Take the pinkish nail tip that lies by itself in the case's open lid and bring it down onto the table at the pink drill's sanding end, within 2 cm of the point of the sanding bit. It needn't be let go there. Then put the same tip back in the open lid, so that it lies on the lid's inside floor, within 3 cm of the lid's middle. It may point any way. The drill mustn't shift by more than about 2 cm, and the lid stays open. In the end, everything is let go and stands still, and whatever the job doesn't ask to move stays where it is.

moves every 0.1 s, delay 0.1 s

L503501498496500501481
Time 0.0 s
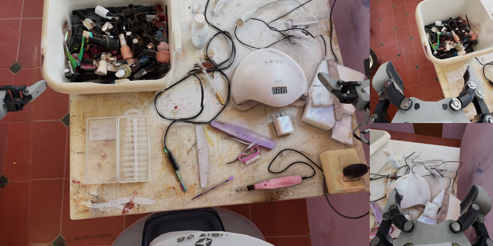C574 R589667331469528591595501532127e607682202 L419653319518556581598499479126e400662204

L506503495493500501481
L512503492489500502469e475472508
L516505490484500503478e469461513
L515506488483500506468
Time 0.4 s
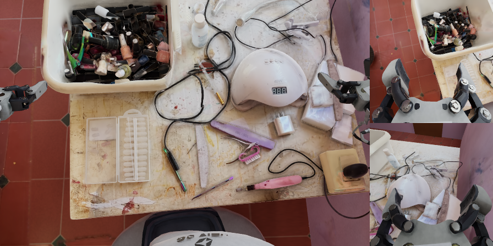C574 R589667331469528591595501532127e607682202 L423656316516569571598498481090e394655208

L515506489483500505479
L516505490483500503469e480458524
L515504491484500503479e476443521
L510506490484500506469
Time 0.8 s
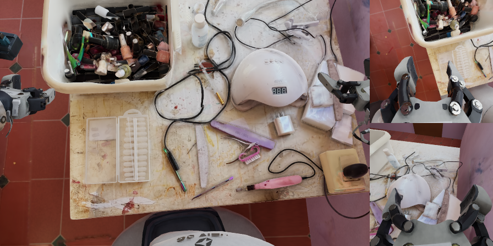C574 R589667331469528591595501532127e607682202 L430658310512585552598497481052e387639218

L512507489483500505479
L513507489482499505487e495444526
L510506490483499505500e500445526
L510507490482499505500
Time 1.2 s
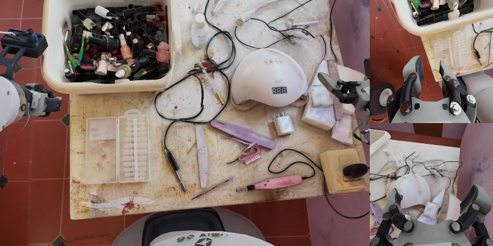C574 R589667331469528591595501532127e607682202 L436662305508595530598497481031e384618228

L509508490482498506500e511452529
L510509491482499506500
L508510492483499505500
L511517491493495503500
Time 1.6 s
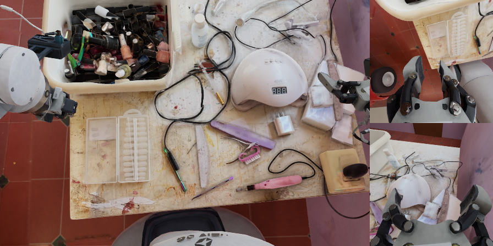C574 R589667331469528591595501532127e607682202 L441666300502600504599498483031e387604237

L514525490503492502500
L516524487504495501500e500498499
L512528488504494501500e499500499
L509532492506493501500
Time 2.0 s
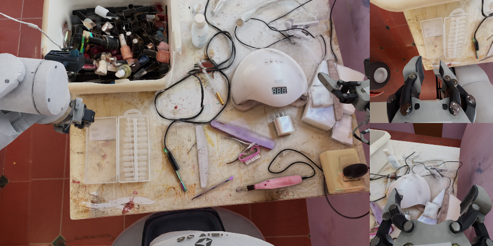C574 R589667331469528591595501532127e607682202 L447675298499599511600501495031e389603240

L510533489505494500500
L507535491505493500500
L505536494506492499500
L504535494505492499500
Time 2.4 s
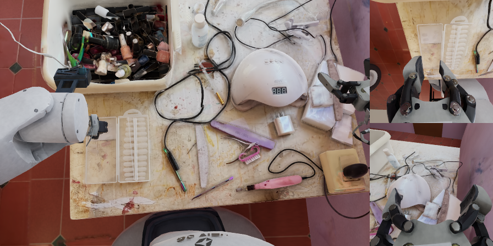C574 R589667331469528591595501532127e607682202 L450689297499598520600500506031e389605241

L501530494503495501500e509480512
L497524498503498503500e508490511
L499520498501498501500
L500516498
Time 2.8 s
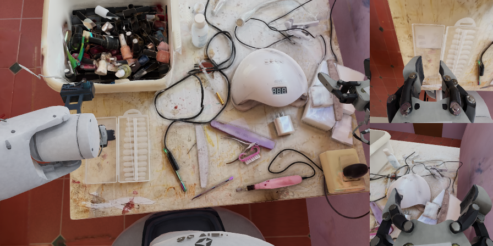C574 R589667331469528591595501532127e607682202 L450699295497597524599500512031e391604243

L500513498501499500500
L501510499
L501509497e505496507
L501508498e506493508
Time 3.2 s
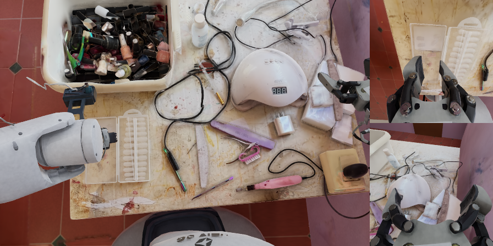C574 R589667331469528591595501532127e607682202 L451703295498597525599499513031e392605244

L499507501
L500507501
L500507499
L500505499e506493506
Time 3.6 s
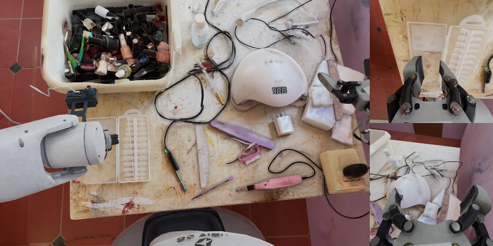C574 R589667331469528591595501532127e607682202 L451705295497597525599500513031e393604246

L500503500e505492506
L498500502
hold
hold
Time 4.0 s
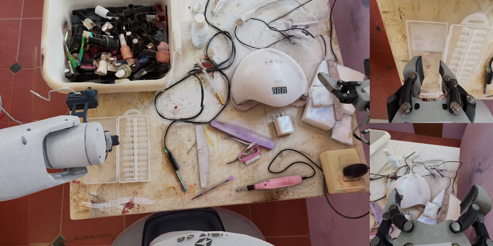C574 R589667331469528591595501532127e607682202 L451706295497597525599500513031e394603247

hold
L500502501500498500500
L500505500500496500500
L500506499499496500500
L500507499499496500500e506496507
L500507500500495500500e508494508
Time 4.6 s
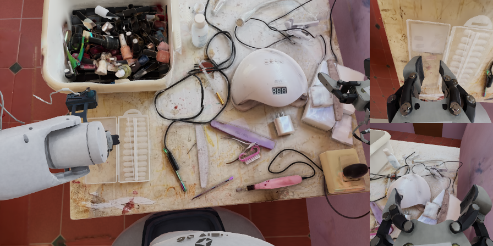C574 R589667331469528591595501532127e607682202 L451708295496597524598499519031e395604248

L498505500500497501500
L499505500500497501500
L500506500500495500500
L501506499499496500500e507494507
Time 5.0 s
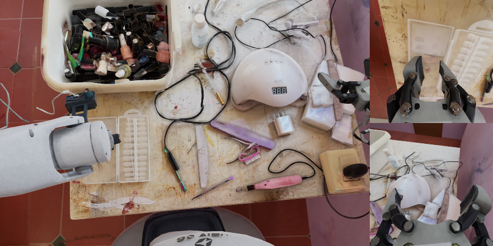C574 R589667331469528591595501532127e607682202 L450710295494597525597500524031e397603251

L500504499e510488509
L498503501
L498504500
L500504499e508490506
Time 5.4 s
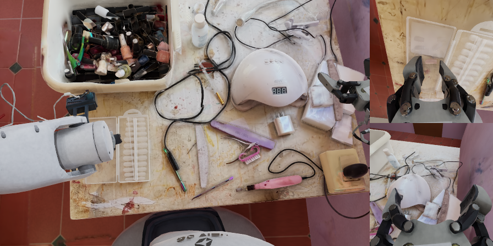C574 R589667331469528591595501532127e607682202 L450712295493597524597500526031e400601253

L500504498e510487508
L498502500
L498502500
L500502500e509490506
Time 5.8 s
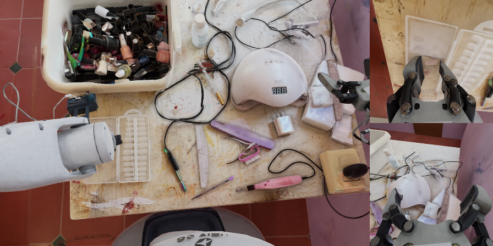C574 R589667331469528591595501532127e607682202 L451713295493597524597500525031e402598255

L500500500
L500500500
hold
hold
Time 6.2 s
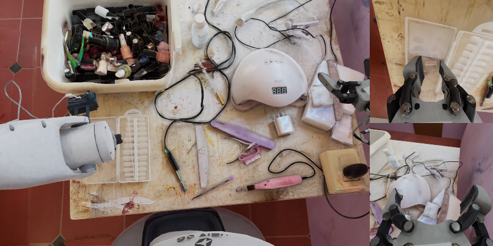C574 R589667331469528591595501532127e607682202 L451713296493597524597501526031e404596256

L501500499500499499495
L501500499500499499495e495505497
L500500499500500500490e495505497
L500501498500500500490
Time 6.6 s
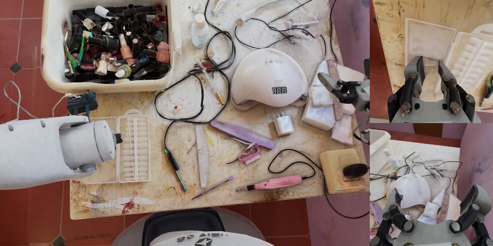C574 R589667331469528591595501532127e607682202 L451713296493597524597500526024e403597256

L500500499500500499490
L500500499500500499490
L500500499500500500495
L500500500500500501495
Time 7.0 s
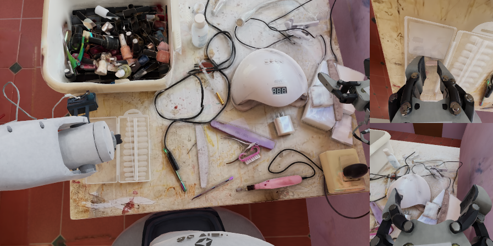C574 R589667331469528591595501532127e607682202 L451713295494597524597500526022e403597256

L500495500500500500495
L500490501500500500505
L500482502e505479498
L500477501e507472496
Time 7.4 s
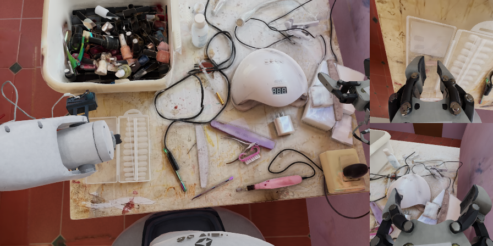C574 R589667331469528591595501532127e607682202 L451710295494597523596500527022e403595255

L499484502
L499494501
hold
hold
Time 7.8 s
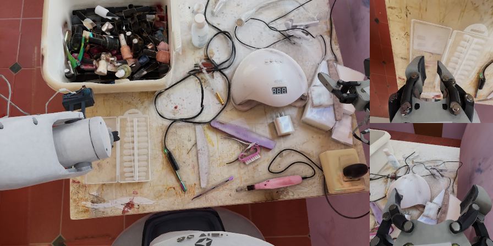C574 R589667331469528591595501532127e607682202 L451706296493597524597500526022e405589255

hold
L507498497499504500500
L514496494499508500500
L523493492498513501500
L530493489497516502500e530479514
L535493489498518502500e535479516
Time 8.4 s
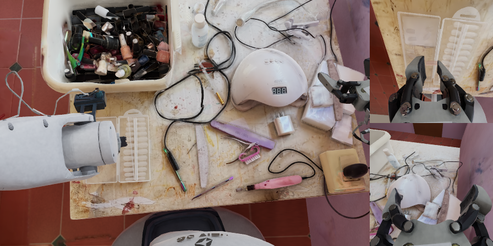C574 R589667331469528591595501532127e607682202 L460704292497598522599501510022e410586257

L532495487497518502500
L532498487497518502500
L534498489498518502500
L535499488497518501500
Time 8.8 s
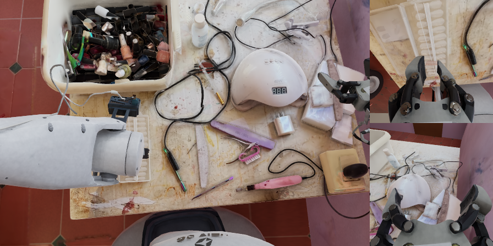C574 R589667331469528591595501532127e607682202 L472703286498598518599505485022e423581263

L535499488497518501500
L534499490498518501500e535493508
L535499490498518501500e535494507
L534498490498518502500
